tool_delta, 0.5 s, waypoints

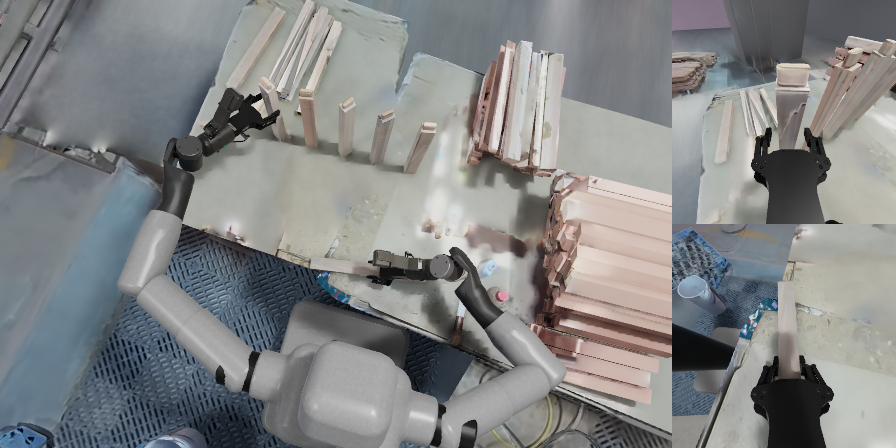R 108 1420 178, -70 71 8, 12 0 99, 36. L -183 1216 598, 66 34 67, 71 0 -71, 61. Camera 1447, 0 98 22, 100 0 0

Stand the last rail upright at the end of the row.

R566553445496470455464 L491456447493499502501
